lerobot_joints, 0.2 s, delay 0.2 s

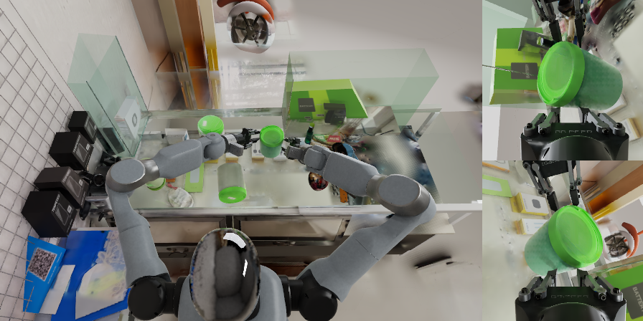R joints -113 -49 57 101 67 -11 -1, 652 -212 123, 72 29 -63, 69 -30 66, 31. L joints 144 66 -90 -78 -33 5 11, 701 -106 126, 56 -65 -51, -52 21 -83, 30. Camera -126 -41 1196, 54 2 -84, -1 -100 -2
{"right_j1.pos": -113.2, "right_j2.pos": -48.8, "right_j3.pos": 56.7, "right_j4.pos": 100.9, "right_j5.pos": 66.9, "right_j6.pos": -10.9, "right_j7.pos": -1.1, "right_grip.pos": 31, "left_j1.pos": 144.1, "left_j2.pos": 66.1, "left_j3.pos": -90.3, "left_j4.pos": -78.4, "left_j5.pos": -32.9, "left_j6.pos": 4.9, "left_j7.pos": 10.8, "left_grip.pos": 30}

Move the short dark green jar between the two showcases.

{"right_j1.pos": -119.1, "right_j2.pos": -56.8, "right_j3.pos": 60.7, "right_j4.pos": 88.9, "right_j5.pos": 65.3, "right_j6.pos": -4.7, "right_j7.pos": -8.8, "right_grip.pos": 29, "left_j1.pos": 144.2, "left_j2.pos": 65.8, "left_j3.pos": -90.9, "left_j4.pos": -79.4, "left_j5.pos": -35.7, "left_j6.pos": 11.4, "left_j7.pos": 8.7, "left_grip.pos": 29}
